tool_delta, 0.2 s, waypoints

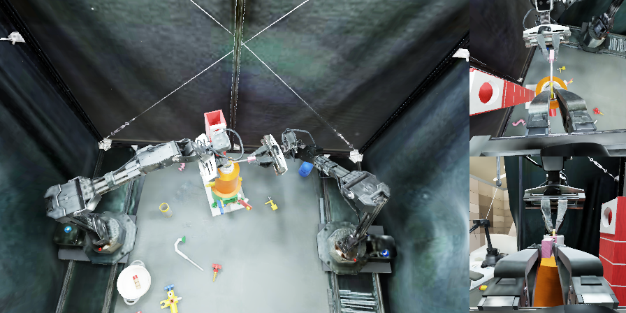R 94 899 434, -88 -32 -34, -36 -2 93, 10. L 7 875 414, 69 70 21, 29 0 -96, 3. Camera 1226, 4 90 44, 100 -4 0

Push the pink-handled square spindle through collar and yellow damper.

R499506500498500499499 L500500500500500500497
